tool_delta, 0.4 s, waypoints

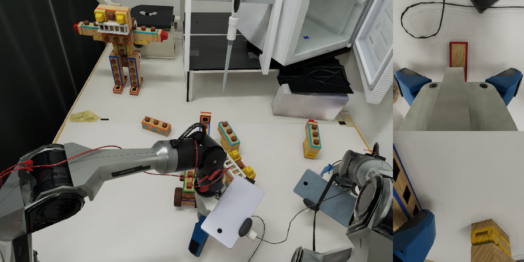R 443 681 421, 33 87 38, -75 0 66, 51. L 85 692 277, 24 96 -14, -59 3 -80, 38. Camera 705, 4 75 66, 100 -5 0

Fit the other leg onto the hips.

R500500500500500499449 L501501501500500500462
